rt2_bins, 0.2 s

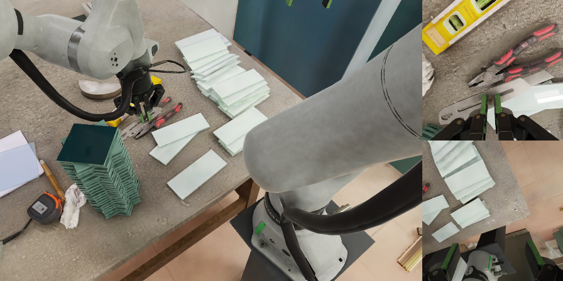R 299 -586 322, 2 16 -99, -44 -89 -15, 91. L 433 -182 72, -3 1 -100, -17 -99 0, 13. Camera -122 -1 710, 48 -35 -80, -59 -81 1

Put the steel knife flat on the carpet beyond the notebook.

0 128 128 128 128 128 128 0 180 173 123 127 129 125 255
